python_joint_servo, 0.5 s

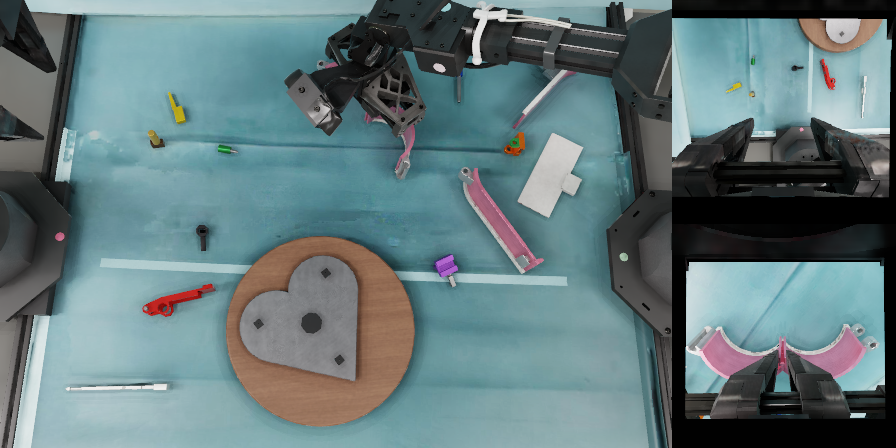R joints -24 32 -8 0 67 -64, 204 -35 56, 0 0 -100, 78 62 0, 8. L joints 36 -45 24 -14 90 34, 67 289 319, 0 -42 -91, -100 1 -1, 65. Camera -184 37 815, 27 -3 -96, 2 -100 4
right.servo_j([-0.419, 0.552, -0.141, -0.001, 1.167, -1.109])
right.gripper.move(0.008)
left.servo_j([0.624, -0.787, 0.418, -0.249, 1.563, 0.590])
left.gripper.move(0.065)

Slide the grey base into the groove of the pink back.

right.servo_j([-0.419, 0.552, -0.141, -0.001, 1.166, -1.112])
right.gripper.move(0.023)
